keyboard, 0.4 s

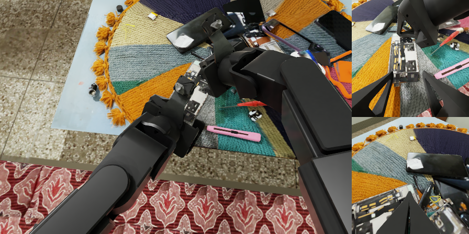R 57 430 285, -46 69 56, 77 1 63, 0. L 11 430 173, 39 65 65, 84 3 -53, 63. Camera 452, -1 94 35, 100 1 0

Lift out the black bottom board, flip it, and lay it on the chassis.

R> r2 w2 L> w1 x11
